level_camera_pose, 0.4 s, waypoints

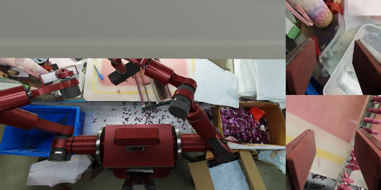R -79 790 334, 14 98 12, 85 -18 50, 36. L -479 727 331, -61 72 32, 75 41 51, 34. Base. Camera 1036, 0 96 28, 100 0 0
R480697333514598512585482550036 L380682333439572532575541551034 B500500500

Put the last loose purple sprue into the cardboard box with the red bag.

R460710322500600500581500559036 L380682333439572532575541551033
